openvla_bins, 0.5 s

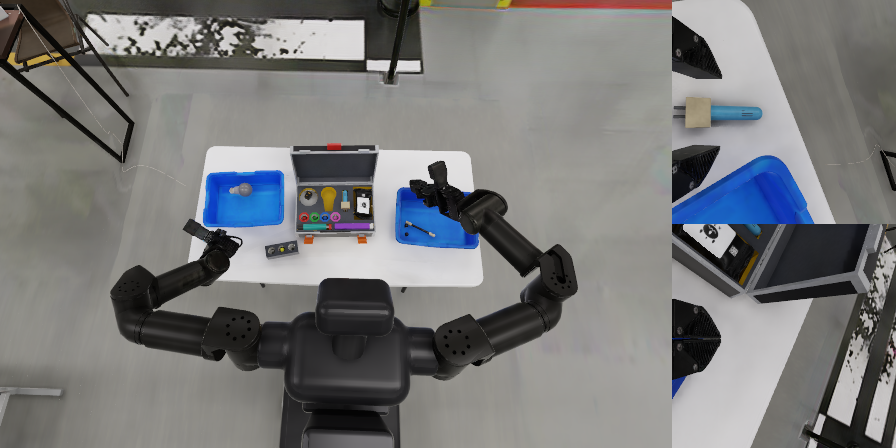R 283 -148 1238, -34 -37 87, 88 -45 15, 0. L -478 72 1303, -47 4 88, 46 -85 28, 61. Camera 1330, 0 -32 -95

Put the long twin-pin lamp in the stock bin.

128 128 128 128 128 128 0 131 141 163 128 127 126 151
